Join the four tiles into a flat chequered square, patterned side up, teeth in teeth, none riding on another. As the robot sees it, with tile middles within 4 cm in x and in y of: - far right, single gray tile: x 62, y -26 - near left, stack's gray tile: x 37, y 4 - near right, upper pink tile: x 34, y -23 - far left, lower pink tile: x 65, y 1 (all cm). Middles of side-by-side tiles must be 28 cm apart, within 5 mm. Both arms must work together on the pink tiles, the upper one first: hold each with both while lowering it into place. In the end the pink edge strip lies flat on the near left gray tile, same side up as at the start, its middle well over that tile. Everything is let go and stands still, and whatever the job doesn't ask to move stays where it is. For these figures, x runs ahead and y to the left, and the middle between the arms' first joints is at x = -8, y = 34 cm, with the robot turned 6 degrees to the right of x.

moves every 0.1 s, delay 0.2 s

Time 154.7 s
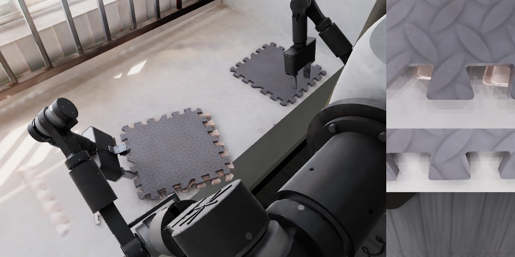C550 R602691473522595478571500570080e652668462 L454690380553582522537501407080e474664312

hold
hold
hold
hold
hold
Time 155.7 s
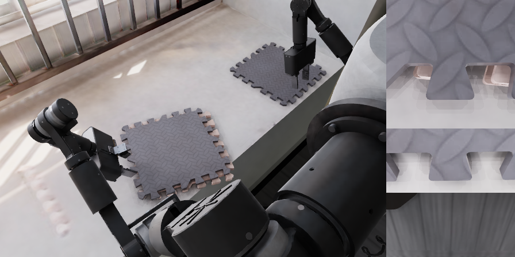C550 R603693472522595478571500570046e654669461 L454691380553582522537501407045e474664312

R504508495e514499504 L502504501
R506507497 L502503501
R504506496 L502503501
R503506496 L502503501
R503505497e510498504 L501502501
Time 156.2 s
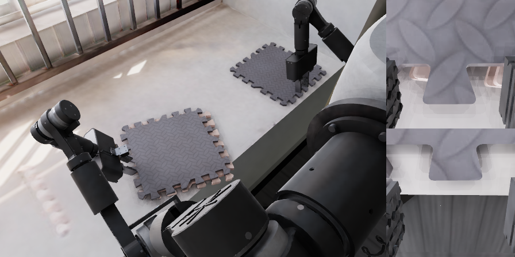C550 R604696470522595478571500571040e659669461 L455693380553582521537500407039e475664311

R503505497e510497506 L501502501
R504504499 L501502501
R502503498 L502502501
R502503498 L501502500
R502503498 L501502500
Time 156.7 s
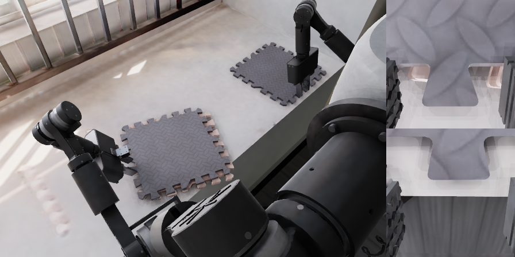C550 R605699468522595479571500571040e662669461 L455694381553582521537500407039e475665311

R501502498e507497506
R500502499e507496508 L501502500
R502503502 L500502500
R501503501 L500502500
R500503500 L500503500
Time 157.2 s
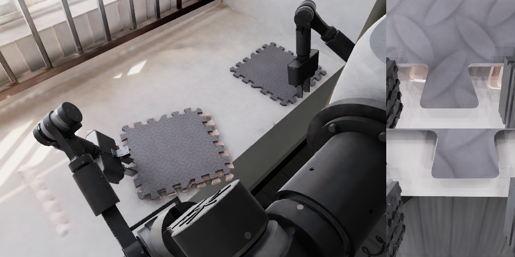C550 R606700468521595479570500571040e664669462 L455695381553582521537500407039e475665311

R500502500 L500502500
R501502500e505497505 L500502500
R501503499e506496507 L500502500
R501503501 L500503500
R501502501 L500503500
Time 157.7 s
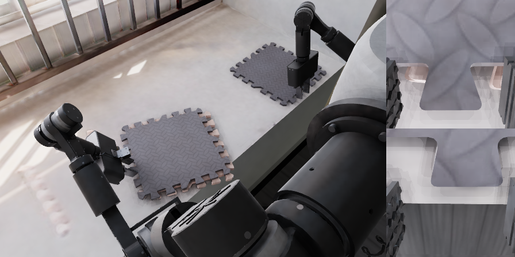C550 R606701467521595479570500571040e665668463 L455696381553582521537500407039e476665310

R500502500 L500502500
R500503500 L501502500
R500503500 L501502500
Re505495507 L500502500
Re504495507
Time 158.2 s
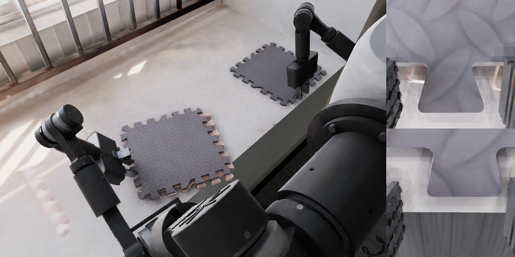C550 R606702468521595479571500571040e666667464 L455697381553582521537500407039e476665310

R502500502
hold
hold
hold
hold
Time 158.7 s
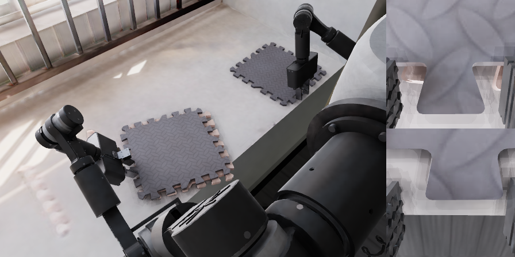C550 R606703468522595479570500571040e667667466 L455698381554582521537500407039e476665310

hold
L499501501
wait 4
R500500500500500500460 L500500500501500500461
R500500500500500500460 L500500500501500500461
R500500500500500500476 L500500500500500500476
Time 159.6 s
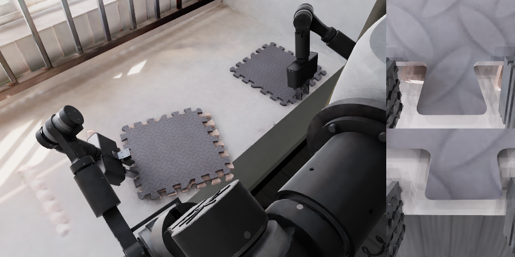C550 R606703468522595479570500571025e667667466 L455698381554582521536500407024e476665310

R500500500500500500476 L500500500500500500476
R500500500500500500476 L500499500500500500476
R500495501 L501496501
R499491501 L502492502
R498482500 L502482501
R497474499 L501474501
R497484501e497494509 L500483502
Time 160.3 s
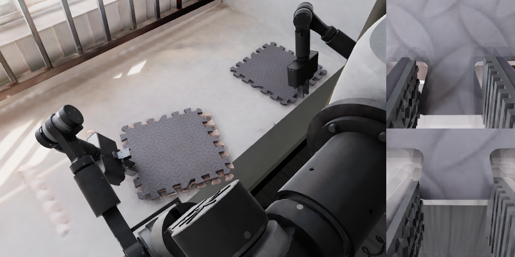C550 R607699468523595478570499571025e666666467 L455695380553582520537499407024e476665310

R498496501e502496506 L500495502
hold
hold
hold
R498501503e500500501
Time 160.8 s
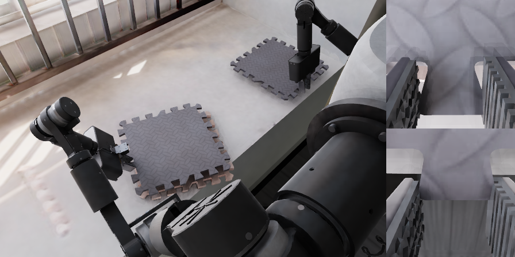C550 R606695468522595478570500571025e664664469 L455691381553582521537500407024e475664312

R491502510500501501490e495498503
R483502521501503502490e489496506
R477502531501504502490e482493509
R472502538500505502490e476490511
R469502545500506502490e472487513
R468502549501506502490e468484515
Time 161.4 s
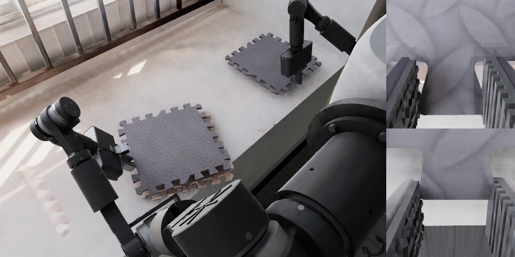C550 R597697480519596479574501567025e657661473 L455691381553582521537500407024e475664312

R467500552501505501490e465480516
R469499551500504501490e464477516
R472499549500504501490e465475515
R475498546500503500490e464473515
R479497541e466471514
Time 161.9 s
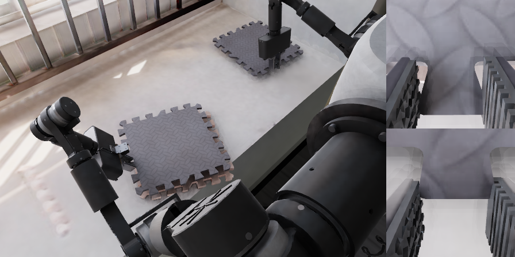C550 R581698507515597479580501561025e641651480 L455691381553582521537500407024e475664312

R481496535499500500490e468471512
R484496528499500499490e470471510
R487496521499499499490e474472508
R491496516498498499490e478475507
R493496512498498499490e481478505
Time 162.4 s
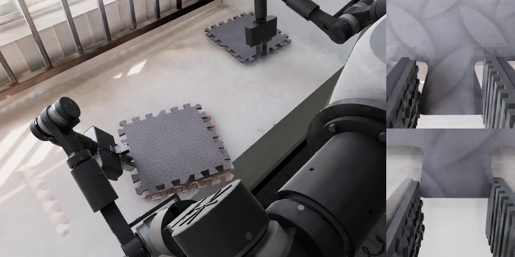C550 R573698525517596478580500560025e626638485 L455691381553582521537500407024e475664312

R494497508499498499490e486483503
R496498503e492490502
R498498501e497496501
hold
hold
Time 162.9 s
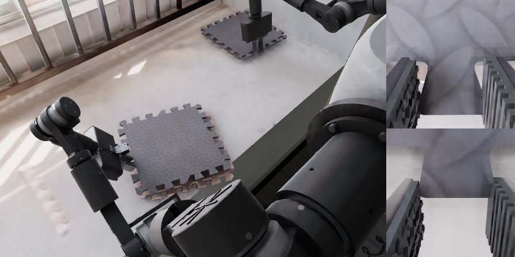C550 R571697529519595477578500562025e620631487 L455691381553582521537500407024e475664312

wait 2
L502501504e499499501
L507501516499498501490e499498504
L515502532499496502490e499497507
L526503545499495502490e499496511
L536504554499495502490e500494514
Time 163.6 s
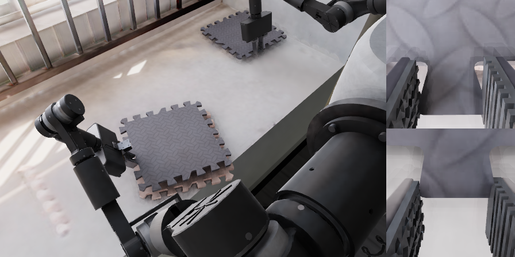C550 R571697529519595477578500562025e620630487 L458691388551583523540500409024e475663314

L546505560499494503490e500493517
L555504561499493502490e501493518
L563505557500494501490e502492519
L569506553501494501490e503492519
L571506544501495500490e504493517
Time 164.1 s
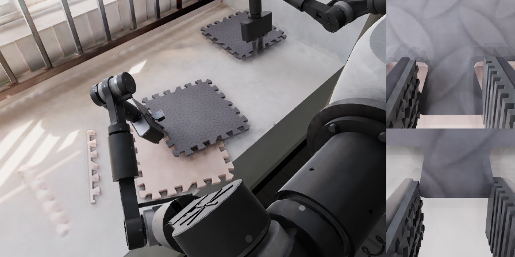C550 R571697529519595477578500562025e620630487 L483693420545584529553500415024e475660322

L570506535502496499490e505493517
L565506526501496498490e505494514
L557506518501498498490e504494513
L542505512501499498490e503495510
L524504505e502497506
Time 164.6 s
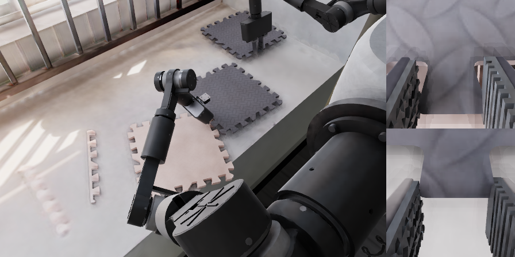C550 R571697529519595477578500562025e620630487 L518696439545582535562500421024e477657329

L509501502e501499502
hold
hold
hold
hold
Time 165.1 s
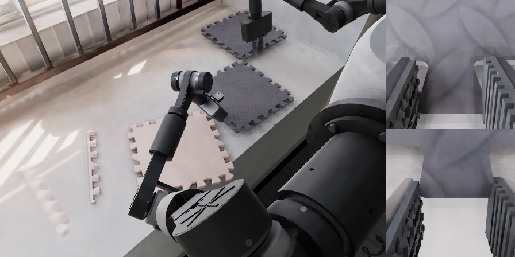C550 R571697529519595477578500562025e620630487 L524697440545582535562500421024e478656331

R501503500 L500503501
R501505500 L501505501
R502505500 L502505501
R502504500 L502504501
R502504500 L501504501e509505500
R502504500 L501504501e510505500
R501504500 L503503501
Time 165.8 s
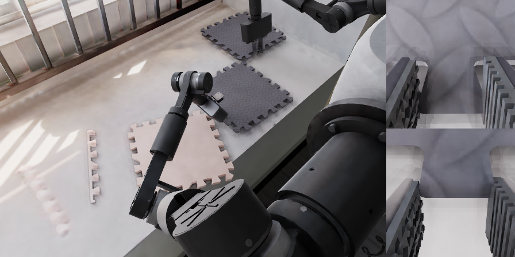C550 R571699529519595477578500562025e620631487 L524699441545582536562500421024e479656332

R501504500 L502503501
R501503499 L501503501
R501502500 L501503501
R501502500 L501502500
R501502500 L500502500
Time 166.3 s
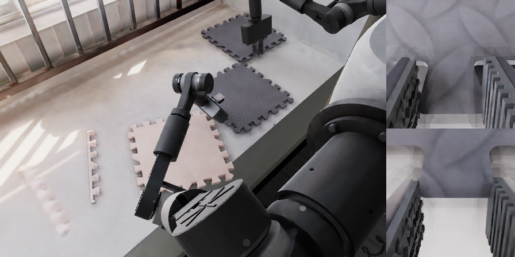C550 R571700529519595477578500563025e620631487 L525701442545582535562500421024e481657332

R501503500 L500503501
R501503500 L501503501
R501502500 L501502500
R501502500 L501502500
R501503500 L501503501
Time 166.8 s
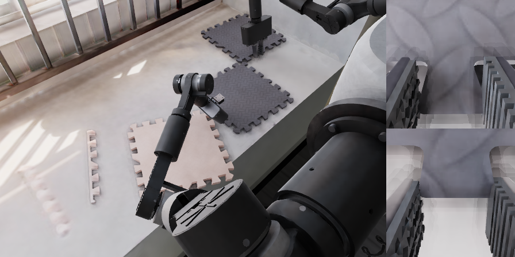C550 R571701529519595477578500563025e620632487 L525702442545582536562500421024e481657332

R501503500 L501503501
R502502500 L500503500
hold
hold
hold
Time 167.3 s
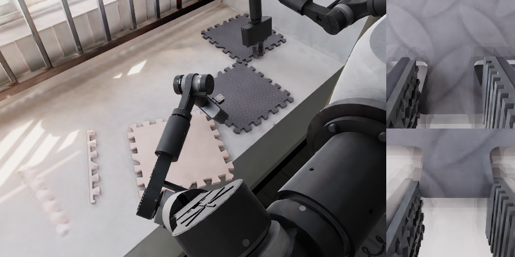C550 R572702529518596477578500563025e621632487 L526702443545582536562500421024e482657332

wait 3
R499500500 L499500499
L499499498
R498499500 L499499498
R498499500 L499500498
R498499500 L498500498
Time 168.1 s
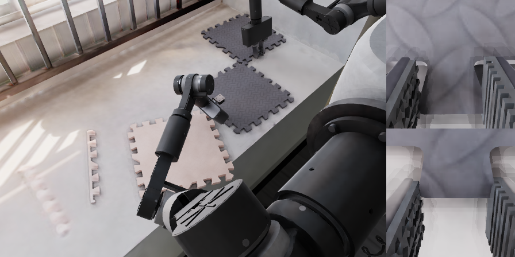C550 R572702529519595477578500563025e620632487 L526702442545582536562500421024e482658332

R498499500 L498500498
R498499500 L498500498
R497499500 L498499498
R498499500 L499499498
L499500499
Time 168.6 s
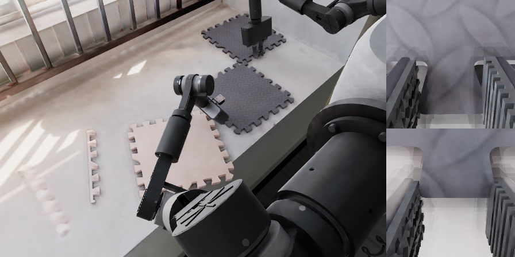C550 R572702529519595477578500563025e620631487 L526702442545582536562500421024e482658332

hold
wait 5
L500500500500500500515
L500500500500500500515
L500500500500500500510
hold
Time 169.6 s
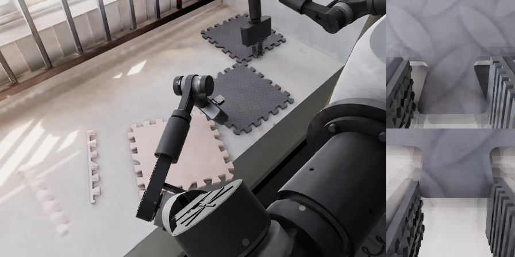C550 R571702529519595477578500563025e620631487 L525702441545582536562500421039e481658331

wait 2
L501494501
L502488502
L492472496
L482457489
L485473493
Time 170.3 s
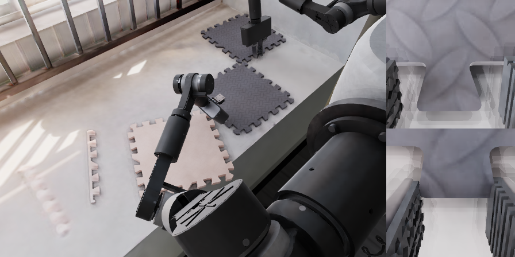C550 R571702529519595477578500563025e620631487 L525697440546582535561499421039e480657332

L495492499
hold
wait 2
L489497506502497499500e495499498
L458485520507490498500e481494492
L417467533513482498500e464487484
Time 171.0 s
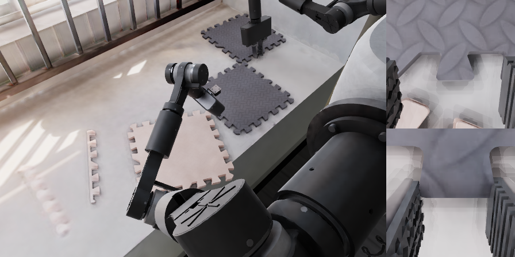C550 R571702529519595477578500563025e620631487 L520688439546581537563501422039e473654329

L379445539520476499500e451480477
L357423535525473500500e446475471
L409451516514483501500e466483481
L412444507514485502500e470481481
L387413506523481502500e463476474
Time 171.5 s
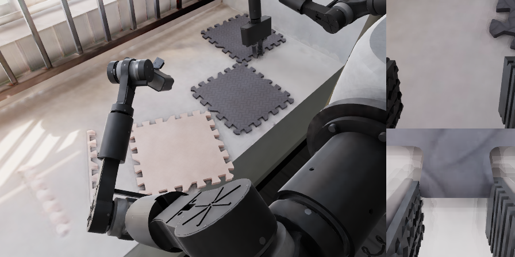C550 R571702529519595477578500563025e620631487 L467662455526562574587519454039e455646320

L387410495522481503500e465475473
L430441492514489502500e478483483
L472477495505496501500e491492493
L494495499
hold
